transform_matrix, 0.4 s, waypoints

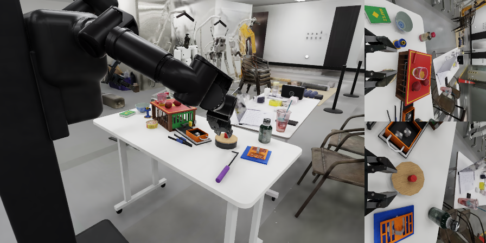R 521 -317 95, 64 16 -75, 25 -97 1, 43. L 396 286 251, 81 -16 -57, -19 -98 0, 41. Camera -326 -869 542, 66 66 -36, 70 -71 0
right matrix: 0.729 0.250 0.638 0.521 0.192 -0.968 0.159 -0.317 0.657 0.007 -0.754 0.095; gripper: 0.043
left matrix: 0.560 -0.191 0.806 0.396 -0.110 -0.982 -0.156 0.286 0.821 -0.001 -0.571 0.251; gripper: 0.041

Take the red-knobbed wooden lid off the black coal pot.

right matrix: 0.741 0.251 0.622 0.554 0.194 -0.968 0.159 -0.297 0.642 0.003 -0.766 0.101; gripper: 0.044
left matrix: 0.562 -0.192 0.805 0.397 -0.109 -0.981 -0.157 0.286 0.820 0.000 -0.572 0.251; gripper: 0.042
